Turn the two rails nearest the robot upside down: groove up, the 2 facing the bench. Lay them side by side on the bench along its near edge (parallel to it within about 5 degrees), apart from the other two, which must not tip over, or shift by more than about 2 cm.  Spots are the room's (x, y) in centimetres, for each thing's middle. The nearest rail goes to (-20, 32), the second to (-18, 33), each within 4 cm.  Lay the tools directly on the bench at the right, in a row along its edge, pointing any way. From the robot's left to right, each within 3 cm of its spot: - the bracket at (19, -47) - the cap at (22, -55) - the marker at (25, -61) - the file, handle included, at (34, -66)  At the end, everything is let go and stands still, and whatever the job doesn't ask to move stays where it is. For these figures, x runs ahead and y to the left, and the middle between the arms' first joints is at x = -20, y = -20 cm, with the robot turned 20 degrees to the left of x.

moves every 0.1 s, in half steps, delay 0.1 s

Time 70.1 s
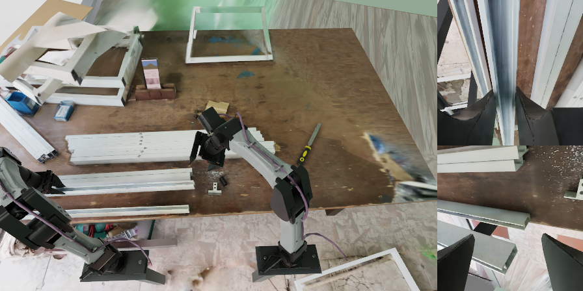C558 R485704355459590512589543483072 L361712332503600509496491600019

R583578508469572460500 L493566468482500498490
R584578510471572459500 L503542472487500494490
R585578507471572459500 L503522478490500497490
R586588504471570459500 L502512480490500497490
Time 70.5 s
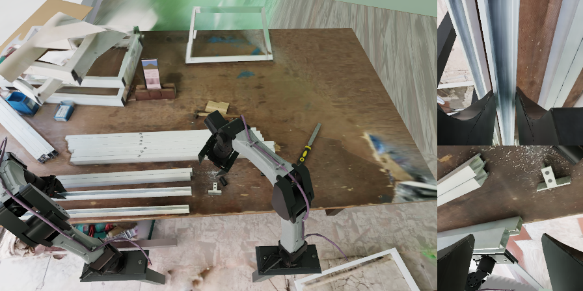C558 R495710354475596509582526449072 L358720331501600505496495600019

R586600504471568459500 L500510481492500496490
R575610502474556462500 L500510481492500496490
R563616500478546465500 L502510482492502496490
R548610498481530470500 L502510482492502496490
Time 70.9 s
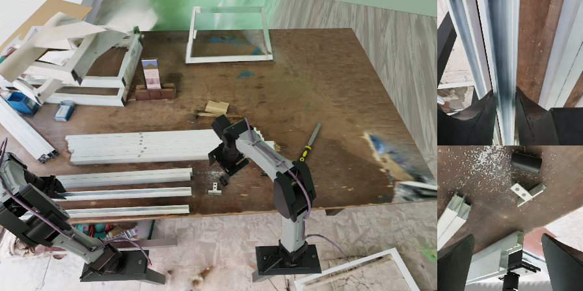C558 R503718354487599504564512424072 L358720331501600505496495600019

R540604499485518474500 L502510482492502496490
R535588498485510475500 L502510482492500496490
R536580494485506475500 L502510482492500496490
R534574495485504475500 L501508485492500496490
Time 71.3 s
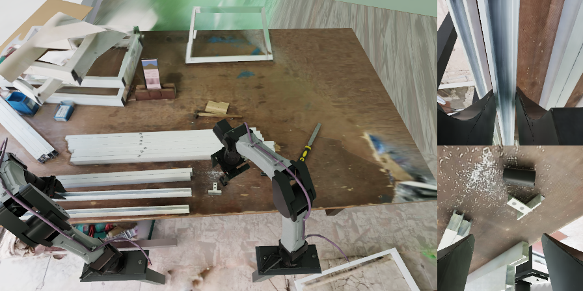C558 R504723354489599504558510419072 L358720331501600504497496600019

R534570495486504477500 L501508485492500496490
R534570495486502477500 L501508485492500496490
R534570495486502477500 L501506485492500496490
R534568495486502477500 L501506485492500496490
R534568495486502477500 L500506487495500498490
R534568495486502477500 L500506487495500498490
R534568495486502477500 L502506487492500496490
R532568495486502477500 L502506487494500496490
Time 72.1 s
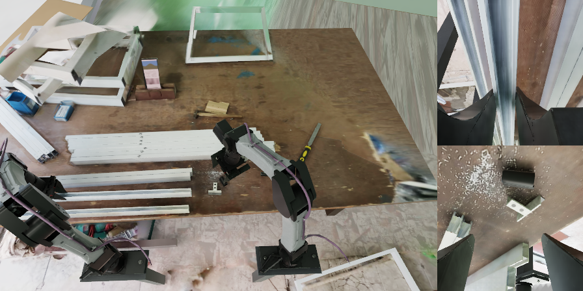C558 R504723355489599504557509418072 L358721330501600504497496600019

R528560495487502479500 L502506487494500496490
R519542494490500484500 L502506487495500498490
R515530495492500488500 L502506487494500496490
R513528494492500490500 L502506487494500496490
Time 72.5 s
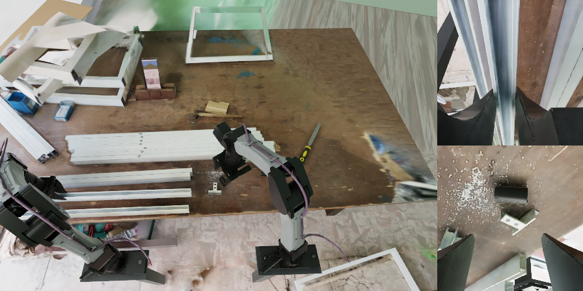C558 R507728355495600501557504418072 L358721330501600504497496600019

R511528494492500490500 L502506487495500498490
R513528494492500490500 L502506487494500496490
R511528494492500490500 L502506487494500496490
R511528494493500492500 L502506487495500498490
R511528494493500492500 L502506487495500498490
R512528492490500491500 L502506487494500496490
R512528492490500491500 L501504489495500498490
R511528494493500492500 L501504489495500498490
R511528494493500492500 L501504489495500498490
R512528492490500491500 L501504489495500498490
R512526492492500490500 L501504489495500498490
R511526494493500492500 L501504489495500498490
R511526494493500492500 L499510490
R512526492492500490500 L501514491
R512526492492500490500 L503516490
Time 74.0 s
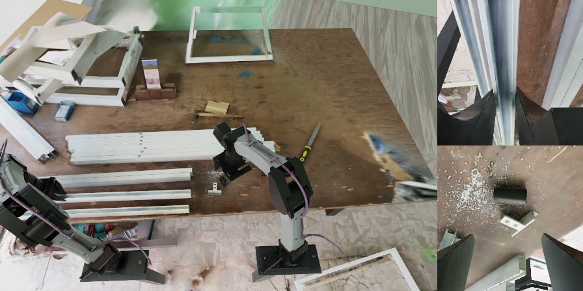C558 R507728355495600501557504418072 L358721329502600503497497600019

R511526494493500492500 L503518490
R511526494493500492500 L500518494
R510526492490500491500 L500518494
R510526492490500491500 L502518493
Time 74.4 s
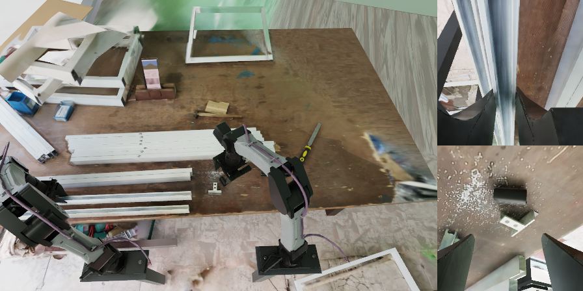C558 R507728355495600501557504418072 L358724328502600502497498600019

R509526495493500492500 L502520493
R509526495493500492500 L502518493
R509526495493500492500 L501518496
R511526494493500492500 L501520496
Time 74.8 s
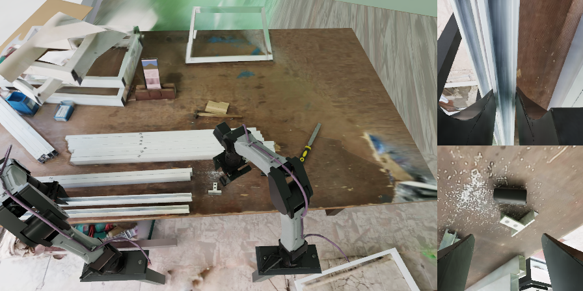C558 R507728355495600501557504418072 L358726328502600502497498600019

R511526494493500492500 L501520497
R510526492491500492500 L502520495
R510526492491500492500 L501520497
R510526492493500492500 L501520497
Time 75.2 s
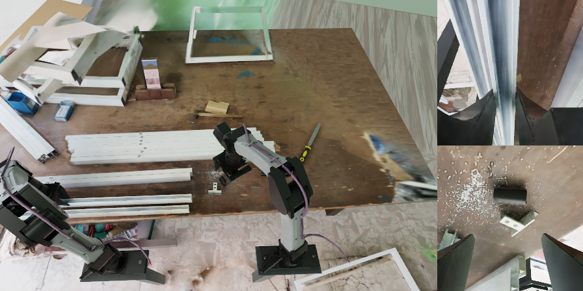C558 R507728355495600501557504418072 L358729327502600502497498600019

R510526492493500492500 L503520497
R510526492491500492500 L502520495
R511526494493500492500 L503518497
R511526494493500492500 L503520497
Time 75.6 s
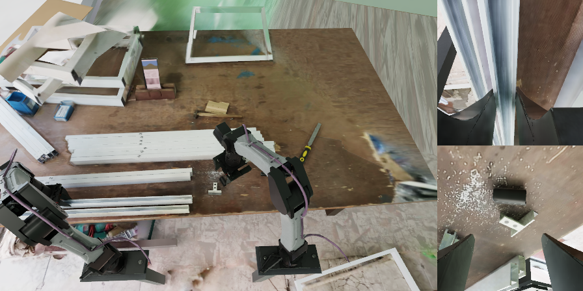C558 R507728355495600501557503418072 L358732327502600502497498600019

R511526494493500492500 L503522497
R511526494493500492500 L503520497
R511526494493500492500 L503520497
R511524494493500492500 L503520497
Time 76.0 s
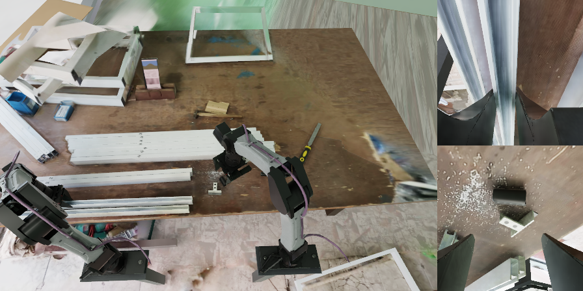C558 R507729355496600501557503418072 L358734327502600502497498600019

R509518495494500494500 L501520497
R506508498 L503520497
R503504497 L503520497
R501504497 L503520497
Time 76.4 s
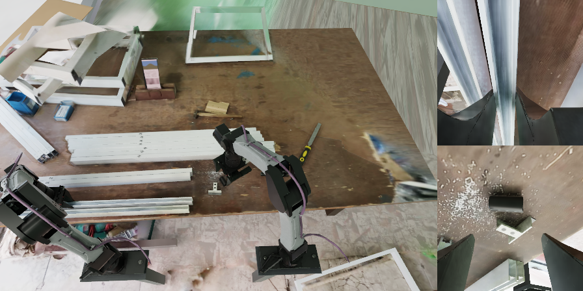C558 R508731354498600499557500418072 L358737328502600502497498600019

R502504499 L503520497
R501504497 L505522496
R501504497 L500500500500500500490
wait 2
R501502497
R501508496
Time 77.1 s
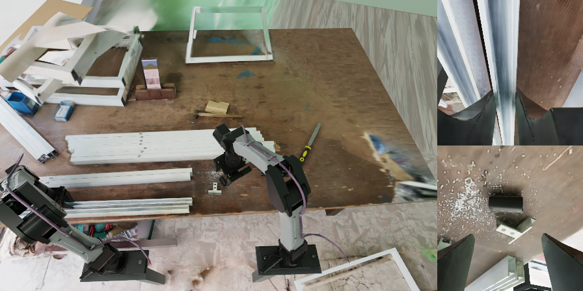C558 R508731354498600498557500418072 L358738328501600502497498600019

R499512496500502500500
R499514496
R495516498500504500500
R491514499
